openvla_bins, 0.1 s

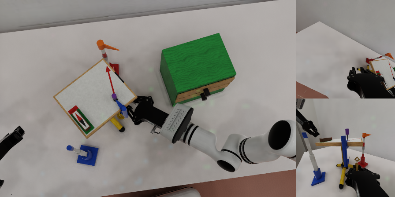R -60 11 884, -81 -41 41, 54 -79 29, 14. L -314 86 706, -4 -28 96, 82 -55 -13, 27. Camera 935, 0 -26 -97

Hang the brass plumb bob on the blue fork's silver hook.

125 127 128 132 129 125 0 128 128 128 128 128 128 109
